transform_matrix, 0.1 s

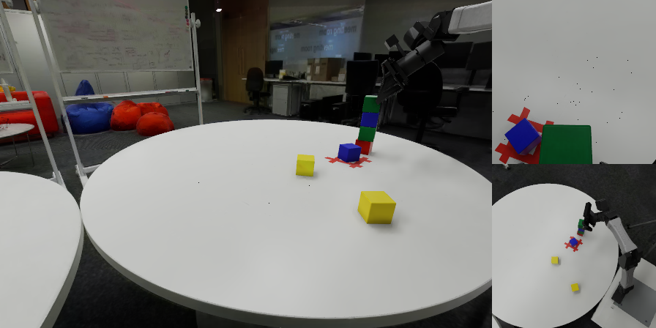R 463 -207 191, 70 30 -65, 36 -93 -3, 74. Camera 151 660 303, 69 -61 -39, -66 -75 -1
matrix: 0.614 0.363 0.701 0.463 0.213 -0.931 0.296 -0.207 0.760 -0.033 -0.649 0.191; gripper: 0.074

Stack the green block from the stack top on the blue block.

matrix: 0.624 0.346 0.700 0.473 0.214 -0.938 0.272 -0.207 0.751 -0.020 -0.660 0.179
